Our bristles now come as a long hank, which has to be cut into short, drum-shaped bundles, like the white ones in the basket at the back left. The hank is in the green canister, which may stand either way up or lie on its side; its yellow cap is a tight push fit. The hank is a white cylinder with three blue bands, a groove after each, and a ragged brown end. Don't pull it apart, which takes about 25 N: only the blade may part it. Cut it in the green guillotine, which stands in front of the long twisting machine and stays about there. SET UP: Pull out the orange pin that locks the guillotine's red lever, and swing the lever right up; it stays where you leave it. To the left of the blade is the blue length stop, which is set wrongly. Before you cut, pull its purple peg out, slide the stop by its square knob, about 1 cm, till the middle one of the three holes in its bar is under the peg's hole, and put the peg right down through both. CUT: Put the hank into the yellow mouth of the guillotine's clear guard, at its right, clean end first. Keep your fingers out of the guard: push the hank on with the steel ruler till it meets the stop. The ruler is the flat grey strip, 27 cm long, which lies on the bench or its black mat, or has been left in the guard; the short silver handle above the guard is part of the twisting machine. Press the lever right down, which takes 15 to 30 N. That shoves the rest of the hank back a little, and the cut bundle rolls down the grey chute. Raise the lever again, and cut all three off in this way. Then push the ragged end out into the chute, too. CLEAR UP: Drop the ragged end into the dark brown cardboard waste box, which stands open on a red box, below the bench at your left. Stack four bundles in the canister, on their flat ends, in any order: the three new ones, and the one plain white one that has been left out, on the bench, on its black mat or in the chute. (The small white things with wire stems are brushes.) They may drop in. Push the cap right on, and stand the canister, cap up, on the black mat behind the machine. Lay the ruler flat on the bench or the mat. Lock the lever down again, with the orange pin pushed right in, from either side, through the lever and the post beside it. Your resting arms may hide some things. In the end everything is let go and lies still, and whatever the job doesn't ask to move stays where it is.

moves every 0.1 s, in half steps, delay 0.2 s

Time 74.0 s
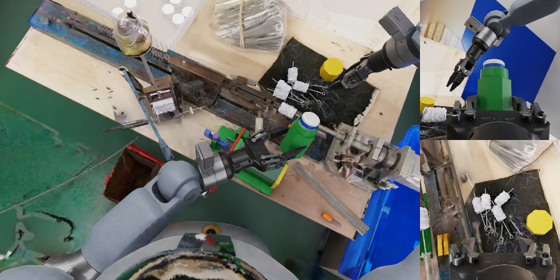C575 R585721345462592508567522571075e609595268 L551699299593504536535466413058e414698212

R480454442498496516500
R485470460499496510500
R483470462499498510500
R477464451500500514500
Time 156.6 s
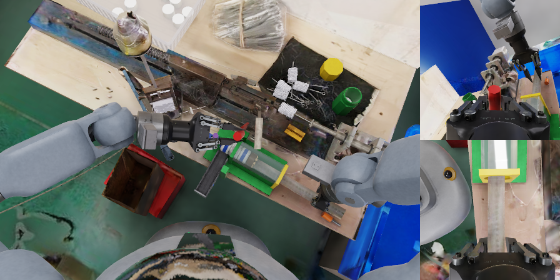C575 R570743269501600500552500586030e605584268 L517703302596527502487555417026e373657251

R505500495 L480522452524510501500
L482524454524510501500
L484526456524510501500
L484528458524510499500
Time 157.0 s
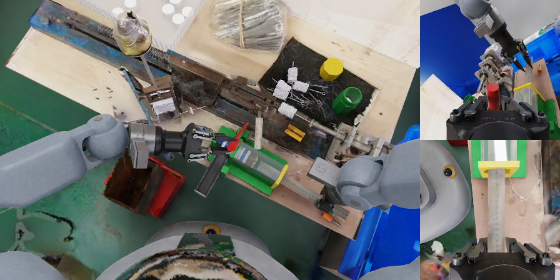C575 R572743268501600500552500585030e606583267 L512707295596528503482570431026e370655247

L487528459522508499500
Re491496507 L487530463520508501500
Re491496507 L485532466520508501500
L485538462520510501500
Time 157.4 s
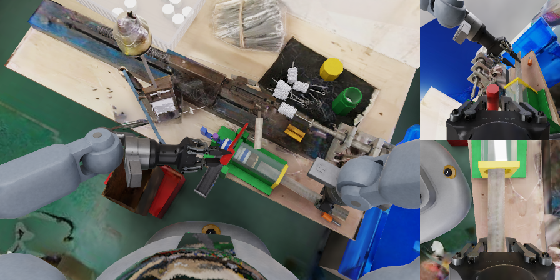C575 R572743268500600500552500585030e606583267 L509712290596526504480581445026e369655243

L482546456521510503500
L482552456521512505500
L482558454519512506500
L485556466527510503500
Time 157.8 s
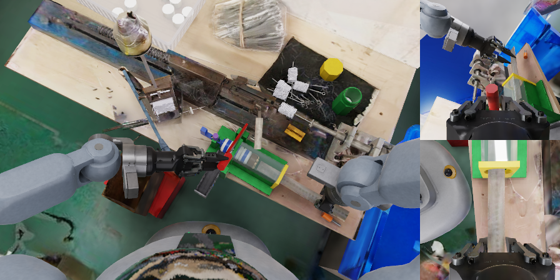C575 R572743268501600500552500585030e605583267 L506718285596526503476590463027e368656240

L486556474534510502500
L486566474534510502500
L489568477534510502500
L494560485528508500500
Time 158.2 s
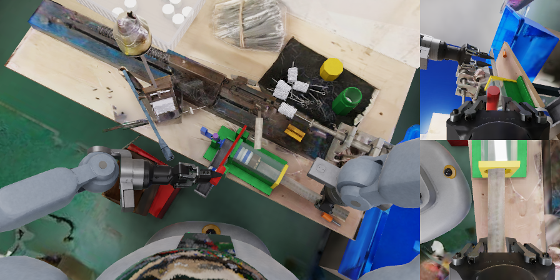C575 R572743268501600500552500585030e605583268 L503729279596527502474596487026e369658238

L495550491522508501500
L497530496512504500500
L500512498
L503480504486496502500
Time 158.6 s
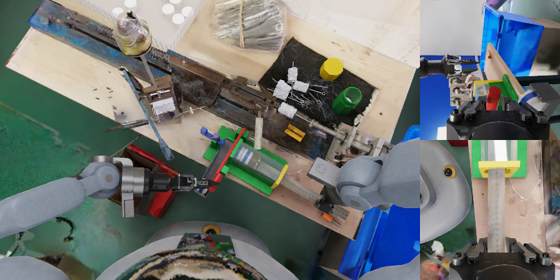C575 R572743268501600500552500585030e605583268 L502737277596526501474596504026e370661237

L505456509472492502500
L510438515467490498500
L516430518469490496500
L521432519469492496500
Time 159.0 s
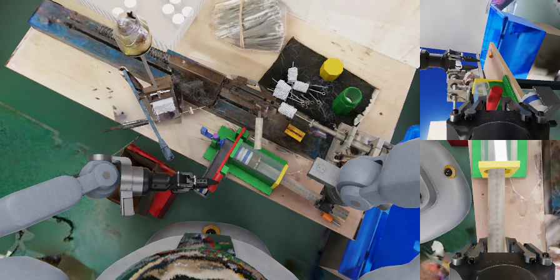C575 R572743268501600500552500585030e605583268 L502733278596529502472595485026e369659237

L523432523469492496500
L526434527469492496500
L524436527469492496500
L526440531469492496500
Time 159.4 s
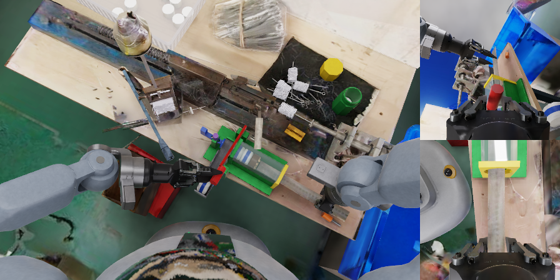C575 R572743268501600500552500585030e605583268 L505722283596529502474588460026e368656239

L527444535469492498500
L529448539469490498500
L532450542469490496500
L534454544469492496500
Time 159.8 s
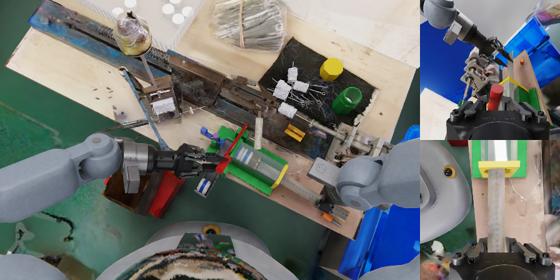C575 R572743268501600500552500585030e605583268 L509713289596529502479575438026e369655243

L533458548469492498500
R491500507 L531464548471490498500
R483500510 L528472545476492499500
R481500513 L523478537480494499500
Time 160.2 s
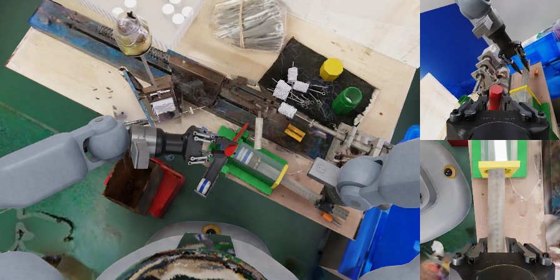C575 R571742268501600499552500585030e604583268 L514706297596528502484559420026e372657249

R481502513 L513484524492496499500e513514506
R480502515 L506492511e506510497
R482500515 L503494506
R489500509 L503494506
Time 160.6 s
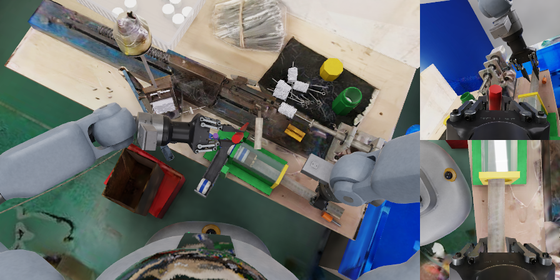C575 R568742270501600499552500585030e603584270 L517704301596528501486551415026e374659252

R491502507e485498512 L503494506
R489502508e482498515 L503494504
R489502509 L501496504
R487502510 L501496504
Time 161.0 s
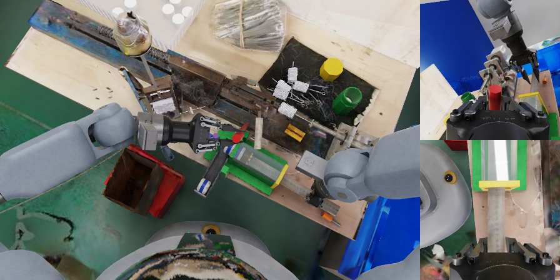C575 R565742271501600499552500585030e601584272 L517704301596528501486551415026e375659251

R489500509
R493500507
R497502504
R497502504
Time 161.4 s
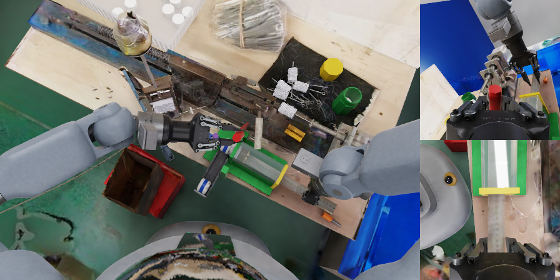C575 R564742272501600499552500585030e599584273 L517703302596528502486552415026e374659251

R496500503
R496500503
R497500504
R497500504
hold
R510500497 L490508483512504500500
R521502489500498500490 L480514468522506499500
R519500487 L474524455524508501500
R509500491 L477530449523510503500
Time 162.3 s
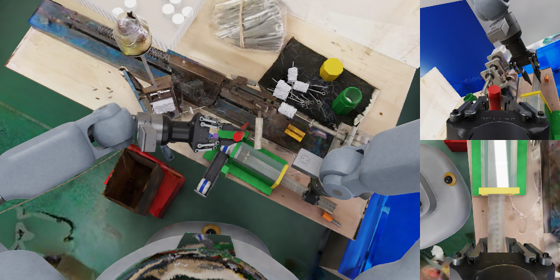C575 R565743273501600500551500586030e599584273 L516703301596527503486559421026e373658250

R501498496 L479534448523510503500
R503500496 L479538448522510501500
R503500496 L479540448520510501500
R503500496 L482540452521510503500
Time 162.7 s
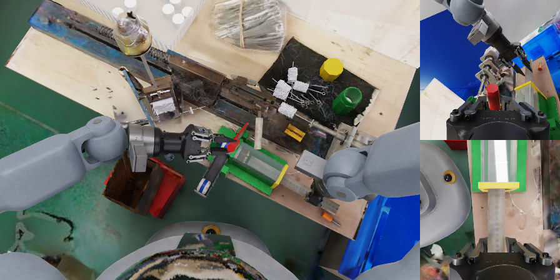C575 R566743272501600500551500586030e600584273 L511707294596526503482574435026e370656245

R503500496 L482540458521508503500
R504500497 L482540458521508503500
L482544458519510504500
L480552452519512506500
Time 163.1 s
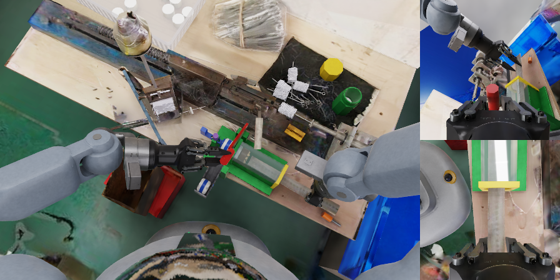C575 R566743271501600499551500586030e600584272 L509712290597525504480585450026e369656241

L479560450519512506500
L479564448517510508500
L479576448523510507500
L474594441532514510500
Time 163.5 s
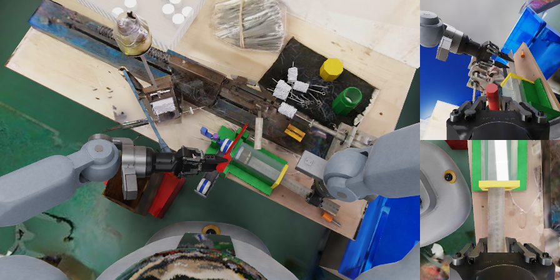C575 R566743271501600499551500586030e600584272 L507715287597523505480592467027e369657238

Re493496505 L472618437530516514500
Re493496505 L469638431529516518500
L500500500500500500500
L500500500500500500504
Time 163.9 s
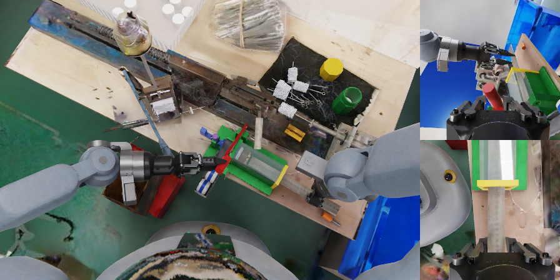C575 R566743271501600499551500586030e600584273 L505720286598519505481598496028e369659237

L508468513520504497500
L496524484505504505500
L498514486
L498514488
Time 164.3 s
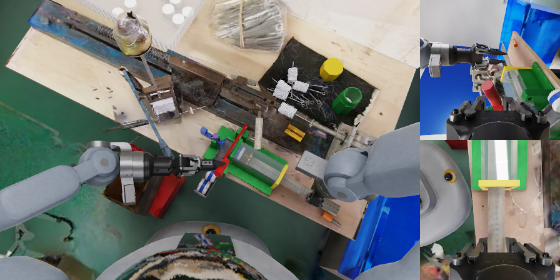C575 R566743271501600499551500586030e599583273 L506719287598519506481598497031e369659237

L498512488
L499512490
L499508492
L499506494
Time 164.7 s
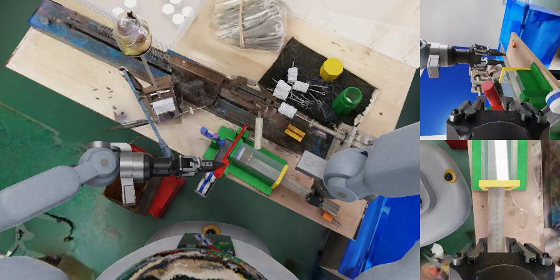C575 R566743271501600499551500586030e599583273 L505720286598519505481598496031e369659237

L499504496
L499502496
hold
hold
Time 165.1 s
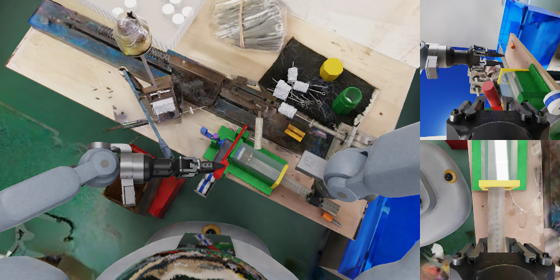C575 R566743271501600499551500586030e599583273 L505721286598520505480598496031e369659237

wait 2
L501502494486498502500
L501504490473496506500
L500502486469496508500
L500500488469496506500
L500498488469498506494
L499500490471496506494
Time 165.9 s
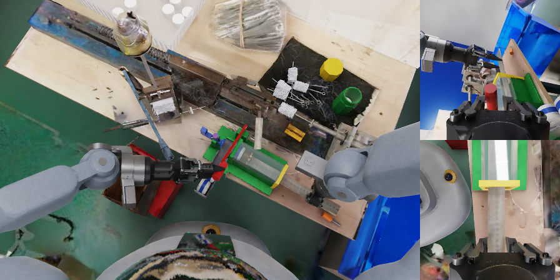C575 R566743271501600499551500586030e599583273 L505722283597525503476593474031e369658237

L497504492488500504495
L495512493506502501500
L496508499508502501500
L496512499508502501500e499492510
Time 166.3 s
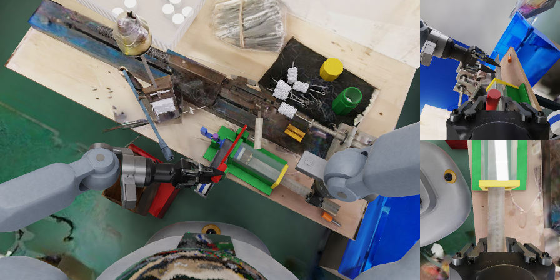C575 R566743271501600499551500586030e599583273 L505723280596528500474590465026e368657238

L494516499510502501500e500492512
L492514501508500501500
L492512503508500501500
L492514503510502501500
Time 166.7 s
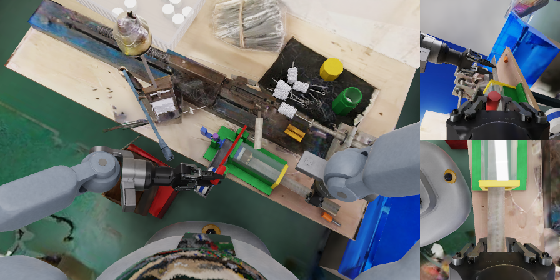C575 R566743271501600499551500586030e599583273 L505725278596528500473592470026e368657238

L492514503508500501500
L494516501508500501500
L494518501510502501500
L496514503506500501500e501496510
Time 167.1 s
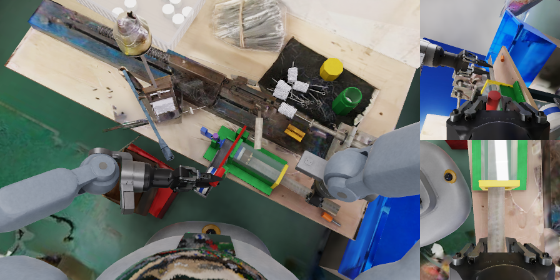C575 R566743271501600499551500586030e599583273 L504727278596528500473593477026e368657238

L496514503508500499500e502496512
L496514503512502498500
L495512505508500501500
L497512506508500501500
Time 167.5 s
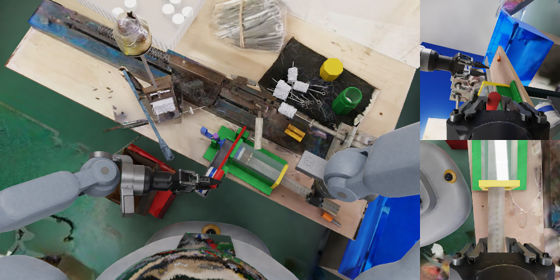C575 R566743271501600499551500586030e599583273 L503731276596528499473595483026e369657239

L496516503510502501500
L496514503508500501500
L497514504508500501500
L496516503510502499500
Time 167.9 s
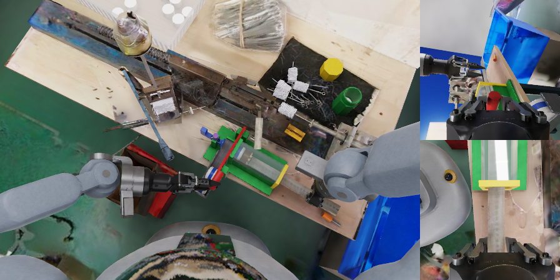C575 R566743271501600499551500586030e599583273 L503733276596528500472595489026e369658239

L496514503508500499500
L496516503506500501500
L497514504508502501500
L499514504508502499500
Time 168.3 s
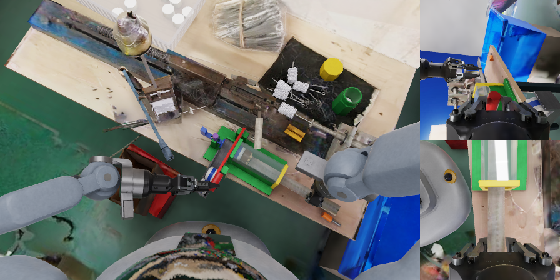C575 R566743271501600499551500586030e599583273 L502736275596528500472596495026e370659239

L499514504508500499500
L499514504508500501500
L499514504508500501500
L497512504
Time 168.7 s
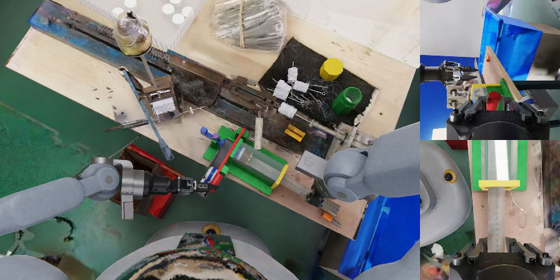C575 R566743271501600499551500586030e599583273 L502738275596528500472596500026e370660239

L497512504
L495512505
L495512505
L495512505
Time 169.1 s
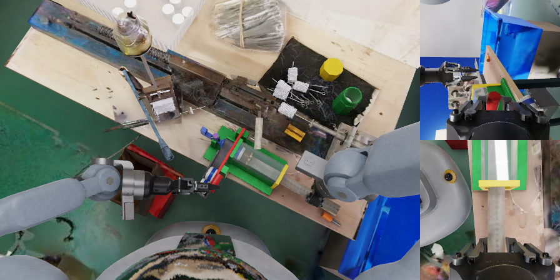C575 R566743271501600499551500586030e599583273 L502738275596527500473596502026e370660239

L495512505
L494512503
L495512505
L498484518488494502500
L500458532474488503500
L500462530484492502500
L510450527486492498500
L513444524473490497500
L518428530471488496500
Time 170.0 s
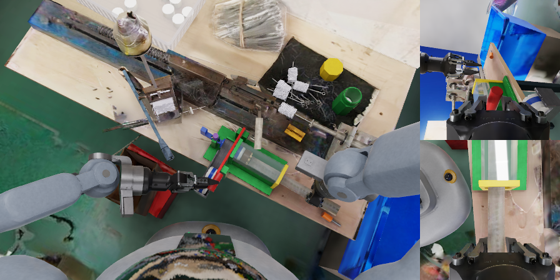C575 R566743271501600499551500586030e599583273 L502734278595531501470594484026e369657239

L521430534471488496500
L523434535469490496500
L525436537469490496500
L526438541471490496500
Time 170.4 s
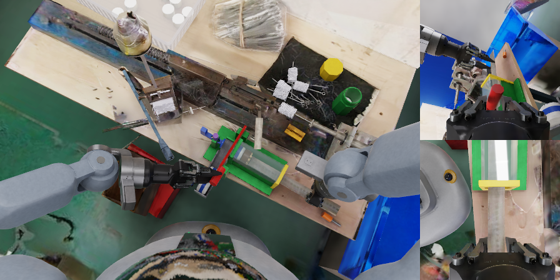C575 R566743271501600499551500586030e599583273 L504723282595531501473587459026e368654241

L528442543471488496500
L531446548469488496500
L531448550469488496500
L533452552471490498500
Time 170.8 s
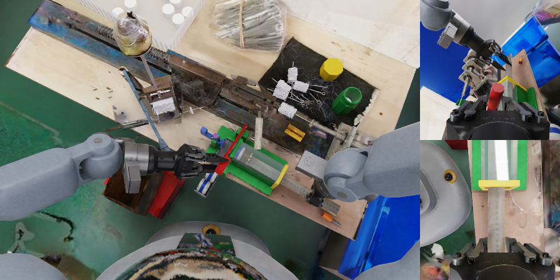C575 R566743271501600499551500586030e599583273 L509715289595530501478574437026e369654245

L531458554469490498500
R493500505 L530462559473488497500
R485500508 L525472553478490499500
R481500511 L520478546482492498500
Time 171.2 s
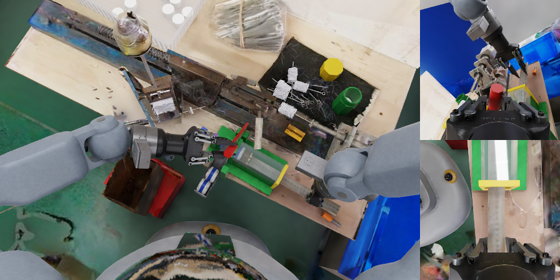C575 R566743272501600499551500586030e599583273 L515707297596529501483558420026e372655251

R489502506 L510484533492494499500e511512507
R487502508 L503490520e504508497
R483502508 L500494514
R481500511 L500494512
